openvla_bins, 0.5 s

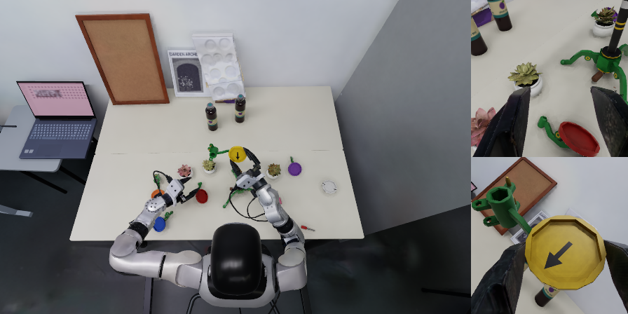R 11 -4 826, -58 -79 17, 69 -60 -42, 61. L -164 105 937, 72 -43 55, 63 73 -27, 49. Camera 1030, 1 -44 -90

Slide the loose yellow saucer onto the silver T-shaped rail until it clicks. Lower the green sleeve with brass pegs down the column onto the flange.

153 115 134 72 122 106 64 127 127 126 127 129 128 154
